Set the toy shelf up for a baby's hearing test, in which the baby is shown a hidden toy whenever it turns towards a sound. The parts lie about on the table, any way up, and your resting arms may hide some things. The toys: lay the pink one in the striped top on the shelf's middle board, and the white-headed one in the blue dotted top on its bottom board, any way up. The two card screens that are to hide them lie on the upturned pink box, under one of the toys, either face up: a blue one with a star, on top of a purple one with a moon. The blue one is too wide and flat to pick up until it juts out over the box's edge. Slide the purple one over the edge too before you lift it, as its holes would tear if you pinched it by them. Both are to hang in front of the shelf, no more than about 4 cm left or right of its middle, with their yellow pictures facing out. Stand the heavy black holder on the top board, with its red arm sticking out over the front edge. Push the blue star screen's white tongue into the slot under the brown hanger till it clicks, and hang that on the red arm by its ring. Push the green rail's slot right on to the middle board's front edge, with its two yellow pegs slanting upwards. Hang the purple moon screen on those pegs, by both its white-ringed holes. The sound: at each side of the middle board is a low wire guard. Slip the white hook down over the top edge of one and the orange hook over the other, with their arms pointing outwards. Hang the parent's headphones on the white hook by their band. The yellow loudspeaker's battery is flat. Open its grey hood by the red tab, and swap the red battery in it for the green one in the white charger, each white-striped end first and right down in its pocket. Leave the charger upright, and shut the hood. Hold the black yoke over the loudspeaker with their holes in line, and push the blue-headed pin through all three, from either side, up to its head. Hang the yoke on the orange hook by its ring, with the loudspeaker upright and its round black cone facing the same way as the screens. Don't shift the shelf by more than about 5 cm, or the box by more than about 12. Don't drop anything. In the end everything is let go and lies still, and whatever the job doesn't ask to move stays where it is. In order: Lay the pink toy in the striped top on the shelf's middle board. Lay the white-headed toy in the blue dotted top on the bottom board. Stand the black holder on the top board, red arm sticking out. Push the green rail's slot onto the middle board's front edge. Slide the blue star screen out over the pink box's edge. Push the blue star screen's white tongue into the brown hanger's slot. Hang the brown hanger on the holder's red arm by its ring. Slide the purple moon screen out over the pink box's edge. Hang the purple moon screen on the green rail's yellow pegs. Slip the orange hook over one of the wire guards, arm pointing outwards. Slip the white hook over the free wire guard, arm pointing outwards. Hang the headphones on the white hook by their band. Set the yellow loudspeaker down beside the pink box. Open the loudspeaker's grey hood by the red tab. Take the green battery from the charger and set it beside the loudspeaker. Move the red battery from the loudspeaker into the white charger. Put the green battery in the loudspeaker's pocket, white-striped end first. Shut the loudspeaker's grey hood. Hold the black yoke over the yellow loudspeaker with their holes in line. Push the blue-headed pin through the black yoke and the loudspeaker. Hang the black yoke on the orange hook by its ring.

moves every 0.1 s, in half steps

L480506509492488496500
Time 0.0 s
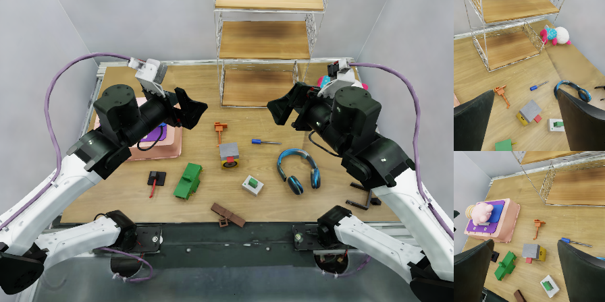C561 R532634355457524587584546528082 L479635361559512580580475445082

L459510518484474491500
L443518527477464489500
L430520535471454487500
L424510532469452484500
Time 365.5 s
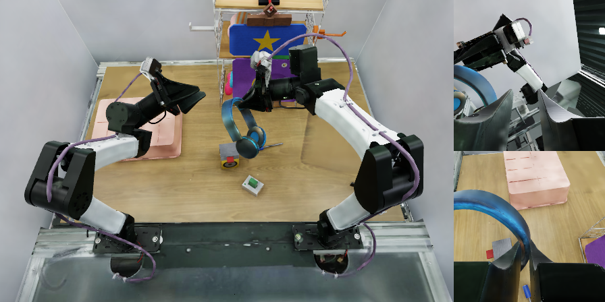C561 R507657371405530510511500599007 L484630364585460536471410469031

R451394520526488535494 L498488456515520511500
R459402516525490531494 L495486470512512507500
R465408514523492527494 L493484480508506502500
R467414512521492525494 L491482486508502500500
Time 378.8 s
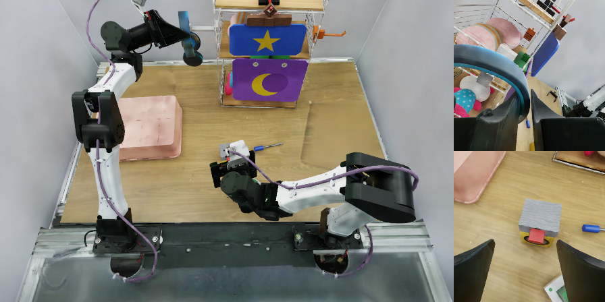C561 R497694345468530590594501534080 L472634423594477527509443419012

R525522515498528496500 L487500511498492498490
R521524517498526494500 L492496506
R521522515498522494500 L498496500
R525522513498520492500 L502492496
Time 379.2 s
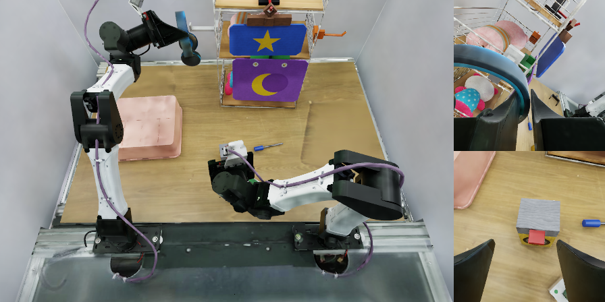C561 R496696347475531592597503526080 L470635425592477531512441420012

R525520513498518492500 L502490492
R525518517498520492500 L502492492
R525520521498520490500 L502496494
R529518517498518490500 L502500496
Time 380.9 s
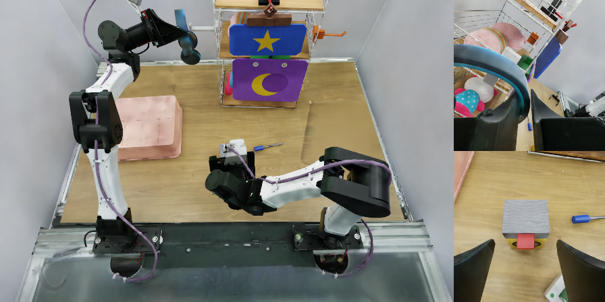C561 R499699350487533594599499514080 L470633424592477530512443419012

R502504498 L502504500
R502504498 L502504500
R502504498 L500504502
R502504498 L500504502
hold
L500504502
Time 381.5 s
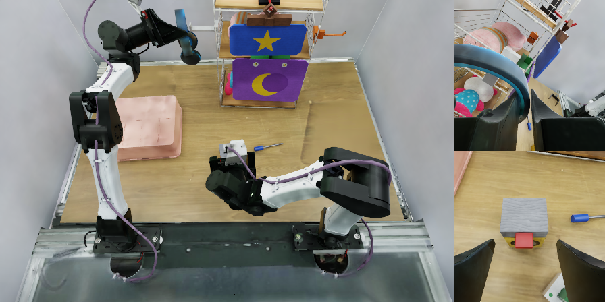C561 R499699350487533593599499514080 L470633424593477530512442419012

hold
L500504502
hold
L528506503
L554510505498502502490
L552510507
L560518511
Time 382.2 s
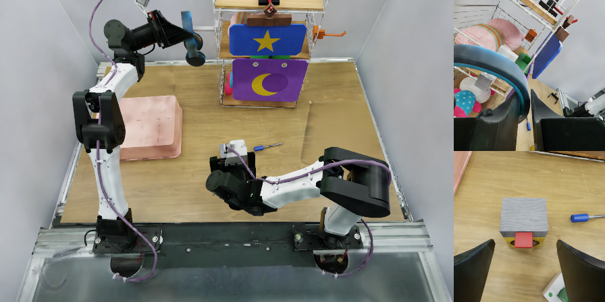C561 R499699350487533593599499514080 L476634423594478527510442419012

L547522518
L537524524496492500490
L531526530496492500490
L525526529494492500490
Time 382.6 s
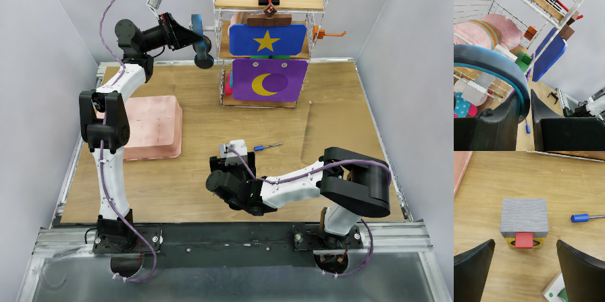C561 R499699350487533594599499514080 L482637423594479526509442419012

L519520525496492500490
L515516519498494500490
L511510515502494500490
L507512512502494500490
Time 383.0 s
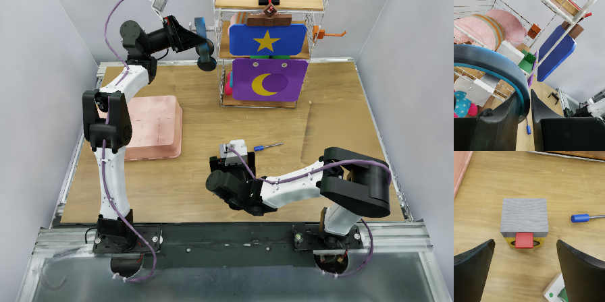C561 R499699350487533594599499514080 L484640424594480527510441420012

L507512512502494500490
L506518510502494498490
L506522508504494498490
L504522508502494498490
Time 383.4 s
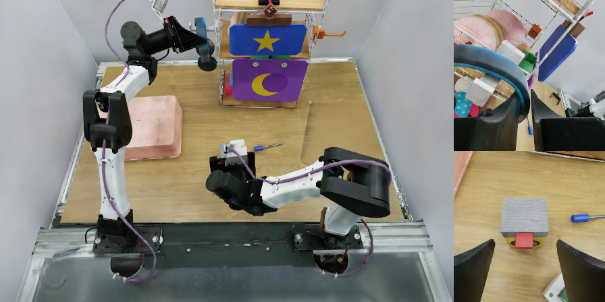C561 R499699350487533594599499514080 L484641424594480527510441420012

L504518508502494498490
L504512508504494498490
L504510508504494498490
L504510508
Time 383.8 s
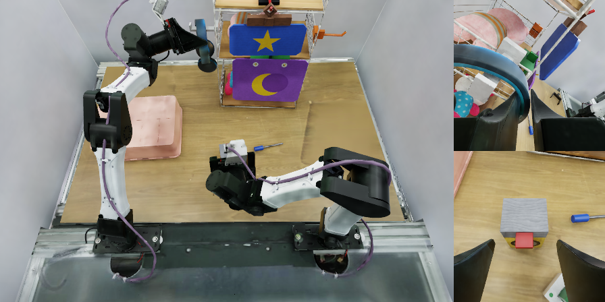C561 R499699350487533594599499514080 L484641424594479527510442419012

L504510508
L504508508
L502506506
L502506506
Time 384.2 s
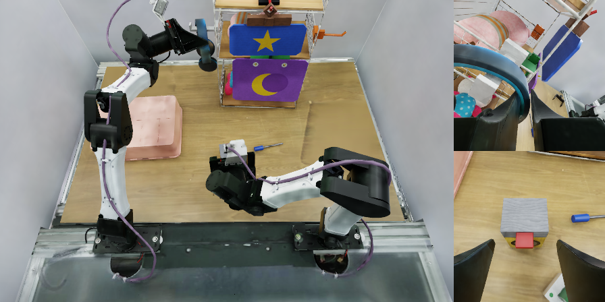C561 R499699350487533593599499514080 L485642425593478529512443419012

L500506504
L500506502
L500506502
L500506502
L500504500
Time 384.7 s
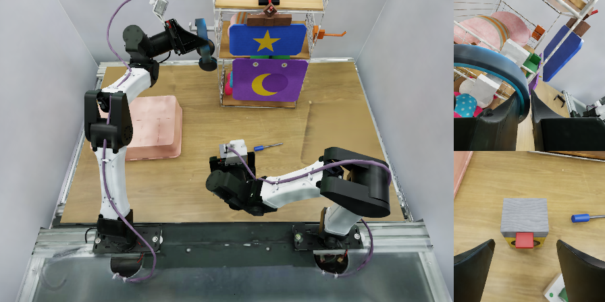C561 R499699350487533593599499514080 L485642425593478529512444418012

L500504500
L500504502
L500504500
L500504500
L500504500
L500504500
L500504502496502502520
L500504500496502502520
L500504500496502500518
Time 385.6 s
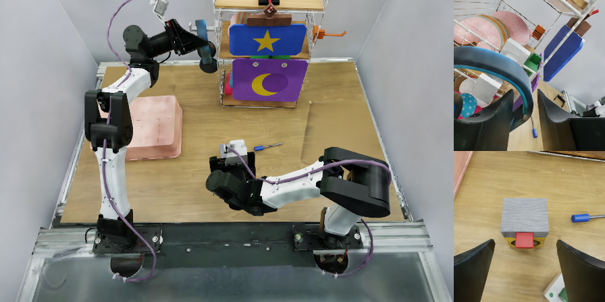C561 R499699350487533593599499514080 L485642425593478529512443419030

hold
hold
hold
L500496498
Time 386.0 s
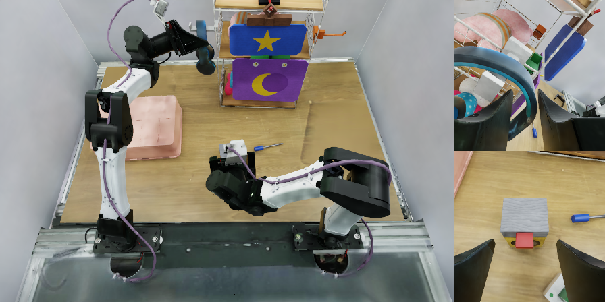C561 R499699350487533593599499514080 L485643425593478529512443419031

L500496498
L498496498
L500496498
L500496498
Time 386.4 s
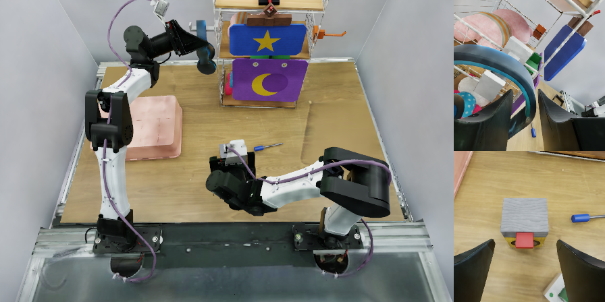C561 R499699350487533593599499514080 L485643425593478529512442420031

L500496498
L500496498
L500494498
L500494498
L500494498
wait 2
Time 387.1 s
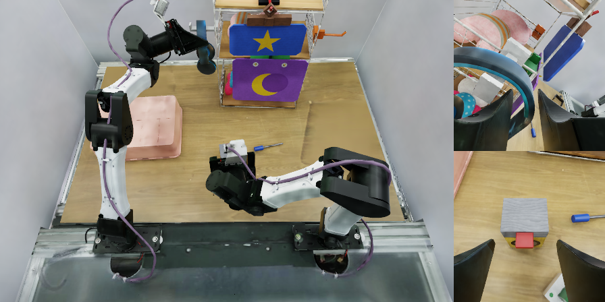C561 R499699350487533593599499514080 L485642425593478529511442419031

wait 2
R500478500 L478500499
R500462500 L462502496502498502500
R500456500 L460502496
R496466502 L454504496
R490480502 L454504494
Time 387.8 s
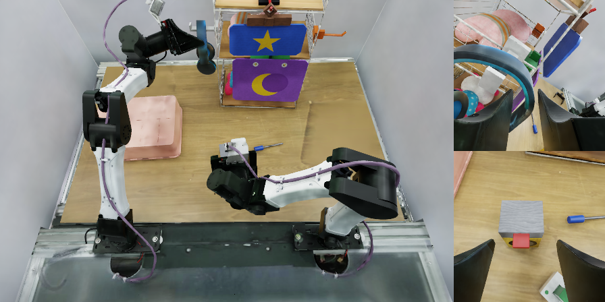C561 R500697350487533593599498515080 L481642425594479528512444418031

R490496502 L458504490
R490500502 L465502488
R490504504 L467498488
R492508504 L469498488
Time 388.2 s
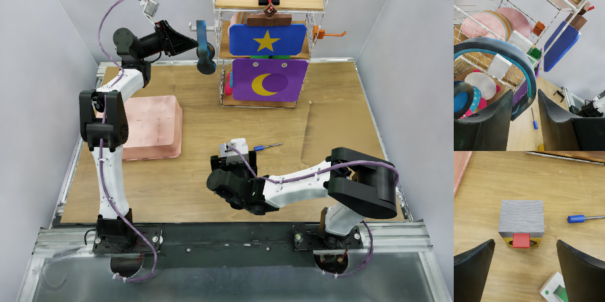C561 R500697350487534593599498515080 L477643425594479528512444418031

R490510504500500504500 L471498489
R492510504 L471498489
R494510502 L474498491
R494508500 L480498491
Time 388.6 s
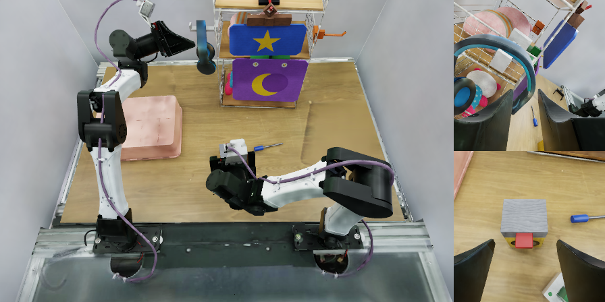C561 R499698350486533593599499515080 L474643424594479528511444418031

R496506500 L484498491
R496504500 L488498493
R498504500 L488498493
R498504500 L488498493
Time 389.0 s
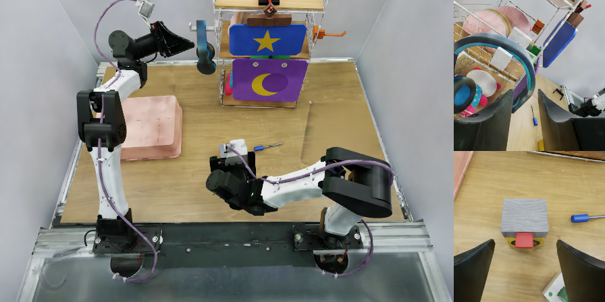C561 R499699350486533593599499515080 L474643424594479527511444418031

R498504500 L488496493
L492488494
L496478494
L500476492
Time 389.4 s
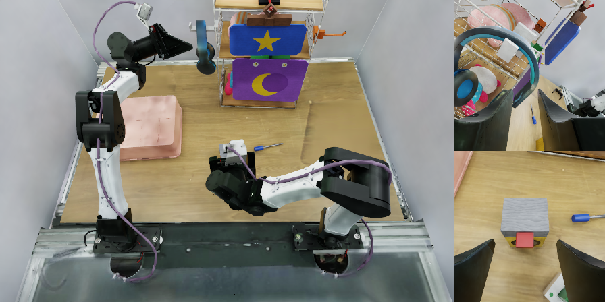C561 R499699350486533593599499515080 L472645424593479529512442420031

L502482494
L502492498
L502504502
L502508504
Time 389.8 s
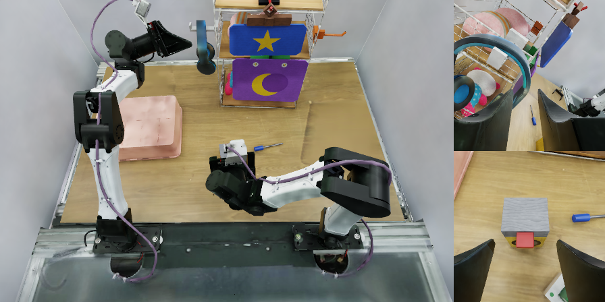C561 R499699350486533593599499515080 L472642423593479528512444418031

L502508504
L502508504
L502508504
L502508504
L502508504
L502508504
L502508504
R500506510 L502508504
R497512518 L502508504
R497518526 L502506504
R499520530 L502508504
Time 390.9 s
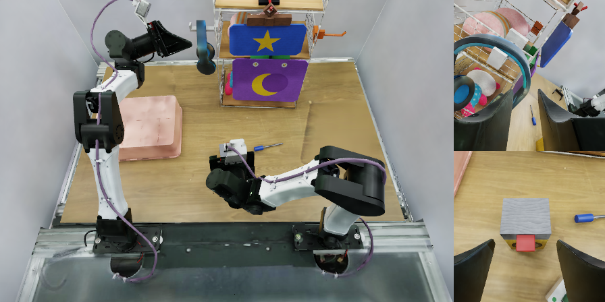C561 R499701352487534593599501514080 L472642423593479528512444418031

R497518530 L502506504
R493514530 L500506504
R493512530 L500506504
R493510530502498500500
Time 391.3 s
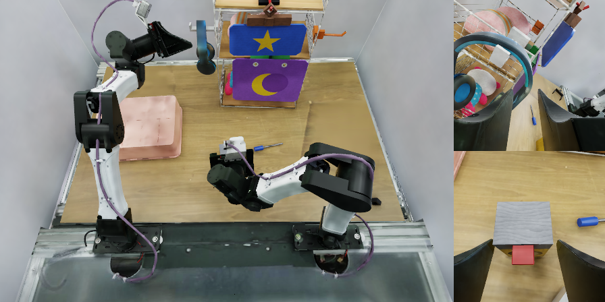C561 R499705356487534593599500514080 L472643423593479529512443419031

R495504522
R493500520
R493500518 L500496500
R495502520 L500496500
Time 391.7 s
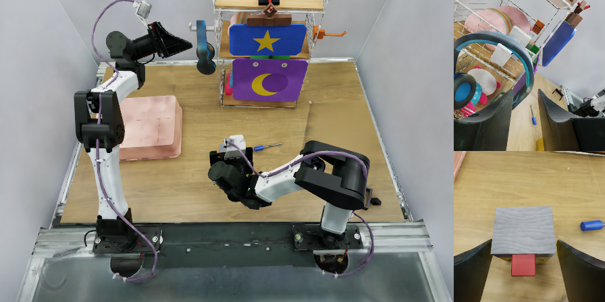C561 R498706358486534593599502514080 L472643423593479529512443419031

R497504522 L500496500
R495504522 L500496500
R493502522 L500496500
R493498518 L500496500
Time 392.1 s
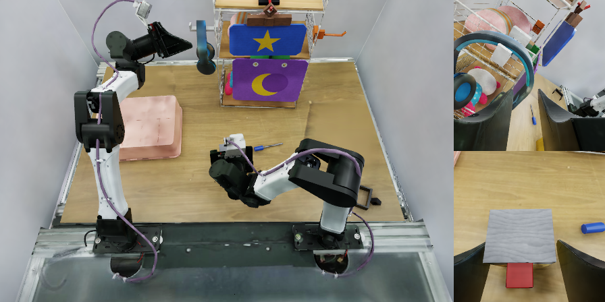C561 R498708360487535593599501514080 L472643423593479529512443419031

R493494514 L500496500
R491488512 L500496498
R494488510
R494490510
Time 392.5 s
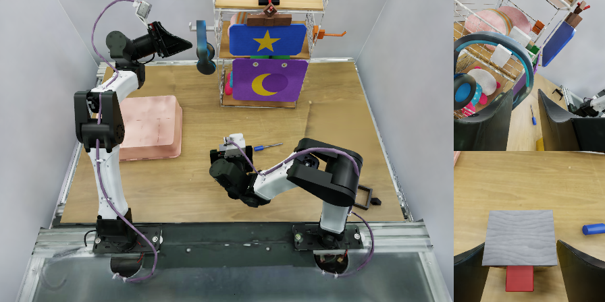C561 R498708361486534593599501514080 L472643423593479529512443419031

R494490510
R494490508
R494490506
R492492504
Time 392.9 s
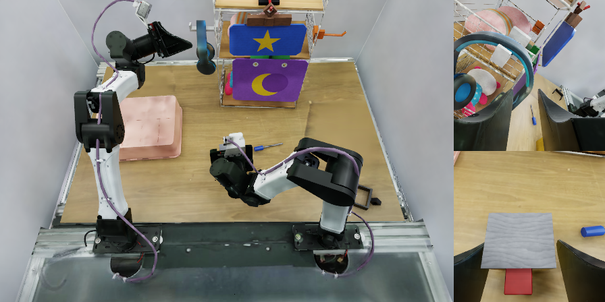C561 R498708361487534593599500515080 L472643423593479529512443419031

R492492504
R494494504
R498496502
hold
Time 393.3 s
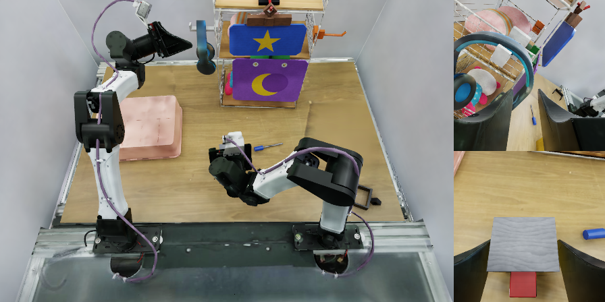C561 R497707362486533593599500515080 L472643423593479529512443419031

hold
R500500500500500500460
R500502500500500500460
R500502500500500500460
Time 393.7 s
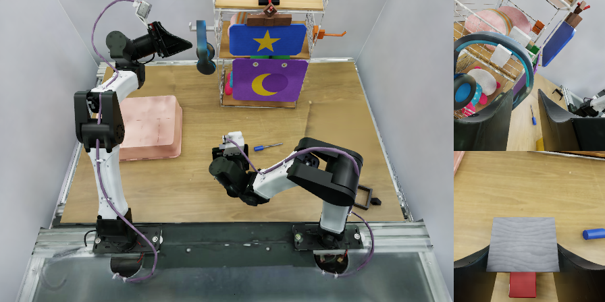C561 R497707362486533593599500515060 L472643423593479529512443419031

R500500498500500500460
R500500498500500500460
R500500500500500500460
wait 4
R500468500500502502490
R500434500502502504490
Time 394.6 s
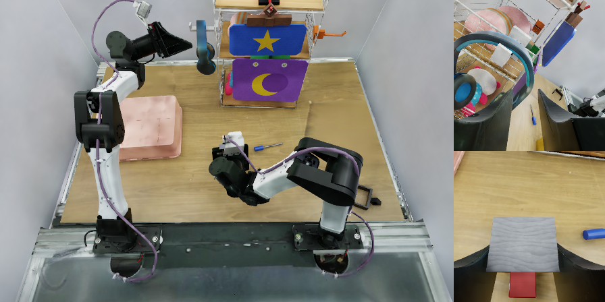C561 R497707362486534593599500515060 L472643423593479529512443419031

R496414504502492502490
R492394508504484504490
R481416517504470504490
R475448525502458500490 L500496500
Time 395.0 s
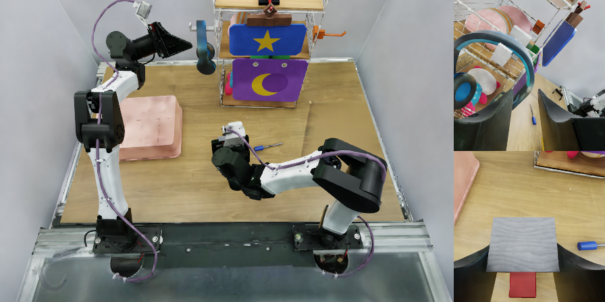C561 R496696363479533592598501522060 L472643423593479529512442419031

R467474528500448496490
R459478526502442498490
R451472524504438500490 L500496500
R443468521506436504490
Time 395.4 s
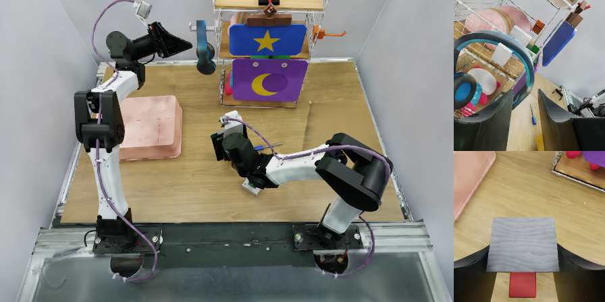C561 R495697368464538585592498540060 L472643423593479529512442419031

R441462523506434506490
R437452525508434508490
R433442527510434510490
R431438525510432510490
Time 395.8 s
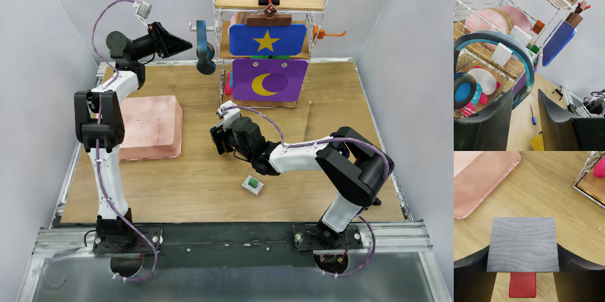C561 R490695373441539571577499564060 L472643423593479529512442419031

R433444519510432508490
R439452515508432506490
R443462511506432504490
R446466507504430504490
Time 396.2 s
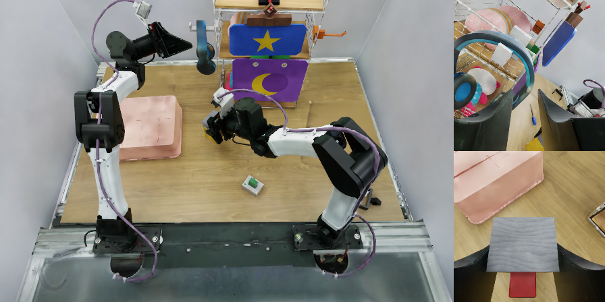C561 R483691379424537553557500582060 L472643423593479529512442419031

R450468506504430504490
R452470502504430504490
R456476498504430504490
R460480494504430504490
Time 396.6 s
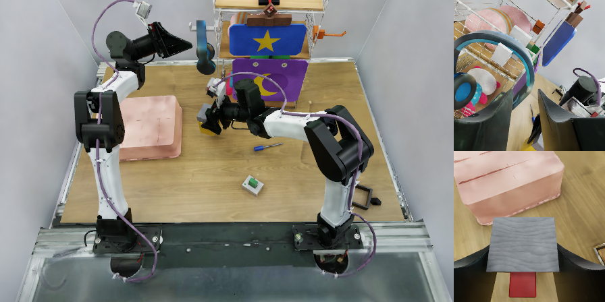C561 R478689383412536530533500595060 L472643423593479529512442419031

R464490490504430504490
R469498488502432502490
R475512485500446504490
R481520479500460504490
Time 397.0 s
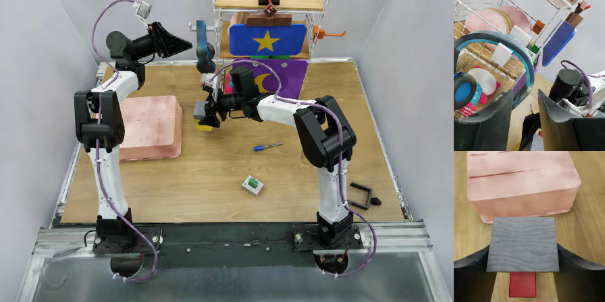C561 R475691386407537509509499600060 L472643423593479529512442419031

R487524473498474504490
R489516477500480504490
R489506485502484506490
R487498489502486508490
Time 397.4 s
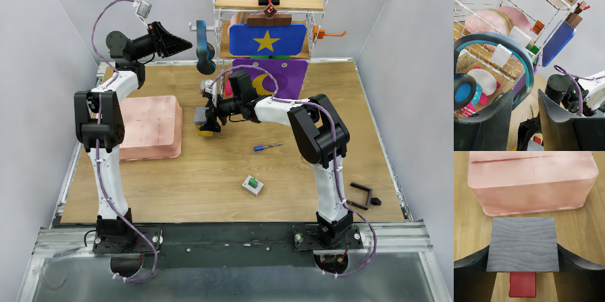C561 R474697385408538503504501600060 L472643423593479529512443419031

R486496491502488508490
R484492493504488508490
R484488497506488510490
R484482497508488510490
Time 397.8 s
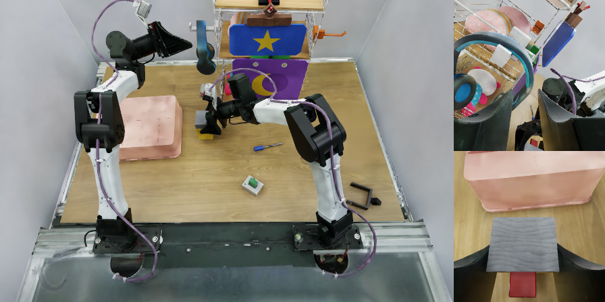C561 R474701384408539501503503600060 L472643423593479529512443419031

R484476497507488512490
R484470495507490512490
R484466497507490512490
R486468495508490510490
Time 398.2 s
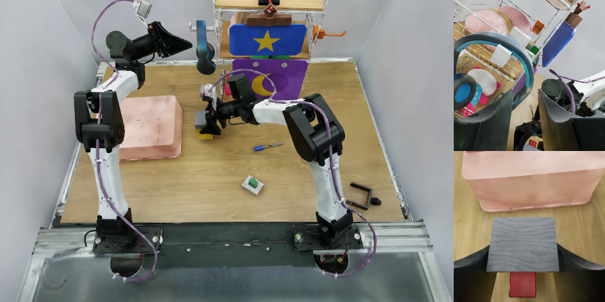C561 R474702385408539501502502600060 L472643423593479529512443419031

R486470493506490510490
R488472495506492510490
R490476496504494508490
R494482498502496504490
